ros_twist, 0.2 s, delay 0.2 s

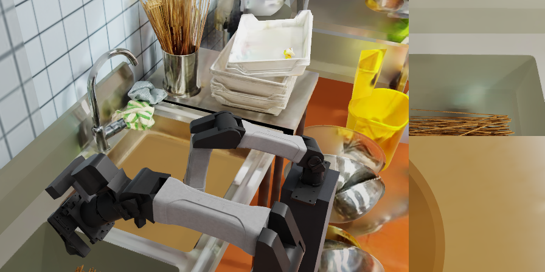R 459 -154 79, 79 -20 -57, 36 -61 71, 30. L 338 311 497, 76 1 -65, 2 -100 0, 72. Camera -166 816 1287, 33 -71 -62, -91 -42 0

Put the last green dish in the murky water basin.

right_twist: {linear: {x: -0.036, y: -0.037, z: 0.219}, angular: {x: 0.24, y: 0.09, z: -0.09}}
right_gripper: {position: 0.030}
left_twist: {linear: {x: 0.000, y: 0.000, z: 0.000}, angular: {x: 0.00, y: 0.00, z: 0.00}}
left_gripper: {position: 0.073}
